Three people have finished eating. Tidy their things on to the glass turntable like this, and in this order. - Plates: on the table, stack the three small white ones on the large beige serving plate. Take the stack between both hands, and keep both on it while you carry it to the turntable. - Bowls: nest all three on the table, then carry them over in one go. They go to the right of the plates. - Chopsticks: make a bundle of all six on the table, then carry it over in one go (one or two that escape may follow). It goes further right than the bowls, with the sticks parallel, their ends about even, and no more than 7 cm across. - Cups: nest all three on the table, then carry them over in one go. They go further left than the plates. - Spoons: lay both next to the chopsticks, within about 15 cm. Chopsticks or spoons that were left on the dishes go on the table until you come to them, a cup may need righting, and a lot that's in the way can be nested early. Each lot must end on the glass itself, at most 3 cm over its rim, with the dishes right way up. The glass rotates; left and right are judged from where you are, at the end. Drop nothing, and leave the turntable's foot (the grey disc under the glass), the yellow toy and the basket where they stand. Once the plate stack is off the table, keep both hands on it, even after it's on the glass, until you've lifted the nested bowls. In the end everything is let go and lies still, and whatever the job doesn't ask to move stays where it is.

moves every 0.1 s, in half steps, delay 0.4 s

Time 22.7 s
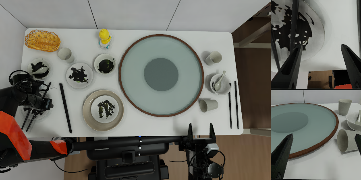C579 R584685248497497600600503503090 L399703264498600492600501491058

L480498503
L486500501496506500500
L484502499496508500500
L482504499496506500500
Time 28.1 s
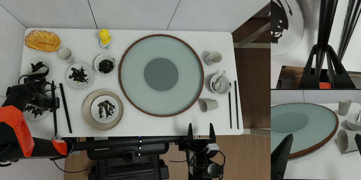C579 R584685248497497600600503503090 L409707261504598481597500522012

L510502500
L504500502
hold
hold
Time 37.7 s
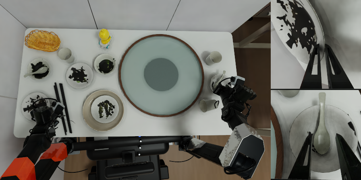C579 R622699298525567570594500467032 L395709254451579536561561450008

L570466509514532505500
L571468513516532503500
L575472513516532503497
L578476510514532503497
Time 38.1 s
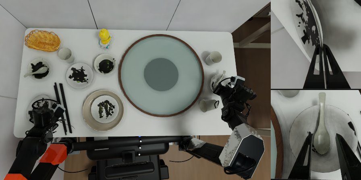C579 R622699298525567570594500467032 L402699252455580539557560444004

L580476510512534503497
L584478510510534500497
L584478508510532498497
L584480508512532501497
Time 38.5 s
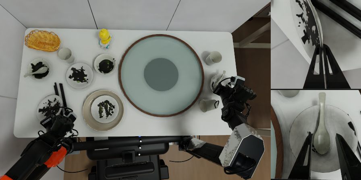C579 R622699298525567570594500467032 L415696251462577550545563437004

L584480506512532501497
L584482504510532498497
L586482504510530496497
L588482502510530494497
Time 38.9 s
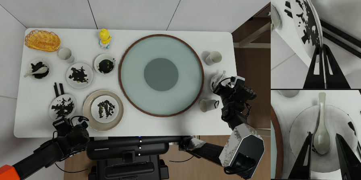C579 R622699298525567570594500467032 L429694250472575560531566432004

L586484502510528494497
L588486502510530494497
L582488502508528496497
L574490501508522494497
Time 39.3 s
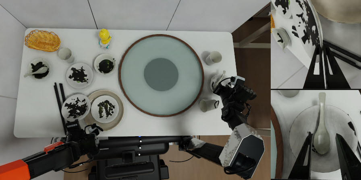C579 R622699298525567570594500467032 L443692249483573566515568428004

L560490503508518492497
L548496504508516492497
L538500504506512492497
L530502503506510494497
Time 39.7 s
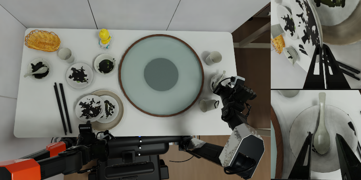C579 R622699298525567570594500467032 L457692248495572569501569428004

L524502503506510494497
L524500505506508494497
L522498505506506494497
L524498503506506492497
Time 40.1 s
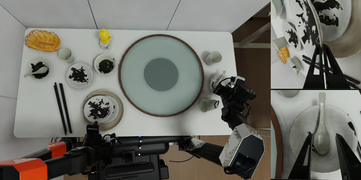C579 R622699298525567570594500467032 L464694248502571570494570429004

L524498503506508492497
L520496505506506494497
L514490505504502494497
L512488505504502492497
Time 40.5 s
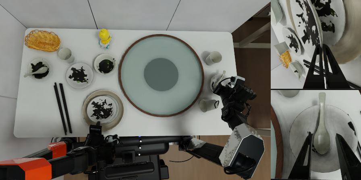C579 R622699298525567570594500467032 L466696248505571571491571430004

L512486507506502492497
L512486507506500492497
L512486507506500492497
L508490502502500494497
